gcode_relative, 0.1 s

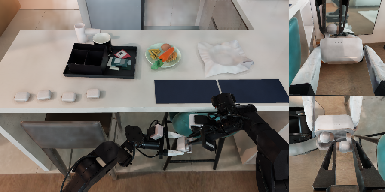R 348 -171 55, 4 60 -80, 100 -8 -1, 23. L 338 -132 34, -7 -100 7, -100 7 1, 60. Camera 1 2 749, 62 1 -79, 4 -100 1

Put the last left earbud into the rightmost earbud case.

T1 G91 G1 X1.4 Y1.3 Z-1.9 A0.0 B0.0 C0.0 S0.0
T2 G91 G1 X0.0 Y0.0 Z0.0 A0.0 B0.0 C0.0 S19.1
